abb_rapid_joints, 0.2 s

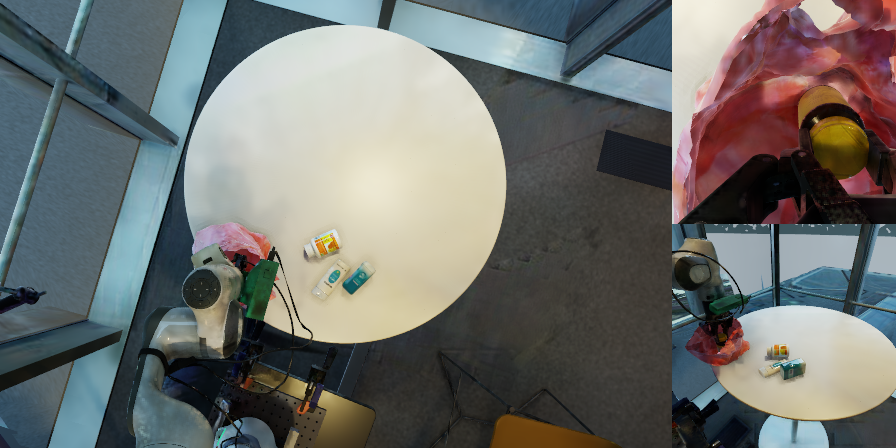R joints 17 -3 4 -146 0 143 -74, 419 170 109, 0 1 -100, -99 -11 0, 39. Camera 544 -40 1276, 8 3 -100, 37 -93 0
MoveAbsJ [17.3,-3.0,4.5,-146.0,0.2,142.8,-73.7], vmax, fine, tool0;
g_MoveTo 38.9;

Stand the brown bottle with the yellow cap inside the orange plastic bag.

MoveAbsJ [17.4,-2.2,4.7,-145.4,-1.3,142.8,-72.8], vmax, fine, tool0;
g_MoveTo 0.4;
